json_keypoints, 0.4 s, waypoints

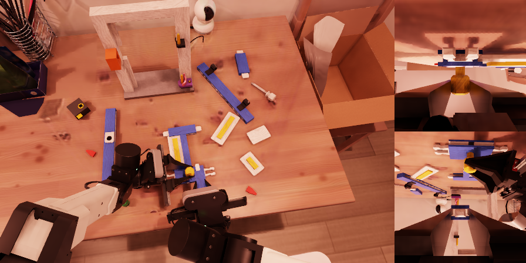R 275 -37 145, 81 2 -59, -4 100 -1, 20. L 338 -14 43, 2 -94 -34, 100 2 0, 26. Camera 152 -4 752, 40 -7 -91, -16 -99 0
{"right": {"points": [177.4, -39.1, 215.3, 275.3, -56.5, 145.2, 273.9, -16.9, 144.6]}, "left": {"points": [336.0, 98.9, 83.3, 361.0, -13.6, 42.8, 315.3, -14.4, 42.6]}}

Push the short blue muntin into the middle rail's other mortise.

{"right": {"points": [157.9, -25.2, 169.8, 259.1, -34.5, 105.2, 258.9, -14.5, 105.1]}, "left": {"points": [335.0, 103.6, 73.0, 350.8, -6.2, 26.1, 330.9, -7.4, 26.5]}}
